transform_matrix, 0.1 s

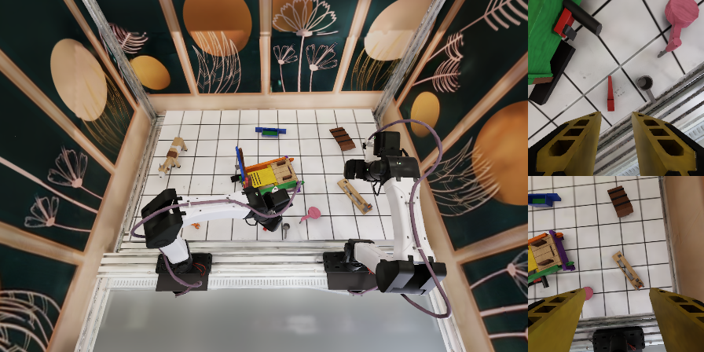R 247 -324 237, 49 -4 -87, -9 -100 0, 79. L 138 -10 84, 18 -18 -97, -61 -79 3, 35. Camera -182 3 951, 51 1 -86, -1 -100 -1
right matrix: 0.869 -0.094 0.486 0.247 -0.083 -0.996 -0.044 -0.324 0.488 -0.003 -0.873 0.237; gripper: 0.079
left matrix: 0.769 -0.614 0.179 0.138 -0.587 -0.789 -0.182 -0.010 0.253 0.035 -0.967 0.084; gripper: 0.035

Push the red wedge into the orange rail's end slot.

right gripper: 0.078
left matrix: 0.776 -0.599 0.198 0.148 -0.583 -0.801 -0.135 -0.003 0.240 -0.011 -0.971 0.051
